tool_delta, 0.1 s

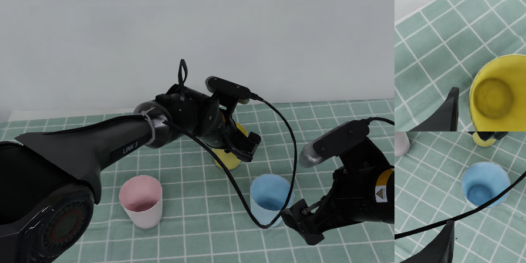R 158 423 253, -30 83 46, 84 0 54, 99. L 46 506 442, 30 84 45, 84 0 -55, 91. Camera 575, -3 73 68, 100 4 0

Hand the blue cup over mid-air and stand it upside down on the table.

R498500501500500500501 L504505446500501500501
